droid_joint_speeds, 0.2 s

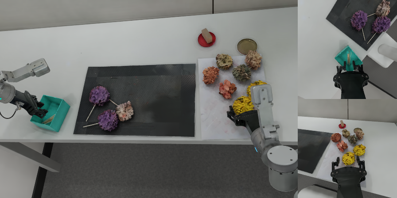R joints 27 73 -58 -102 77 7 -14, 519 -298 55, 81 22 -54, 26 -97 0, 70. L joints -87 54 98 -72 -34 49 -59, 497 348 84, 13 -16 -98, -76 -65 1, 27. Camera 155 -205 853, 43 22 -88, 10 -98 -19

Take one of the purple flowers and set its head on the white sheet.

[0.02, 0.28, 0.08, -0.36, 0.13, 0.10, -0.02, 0.00, -0.21, 0.05, 0.02, -0.09, 0.05, 0.06, -0.19, 0.60]
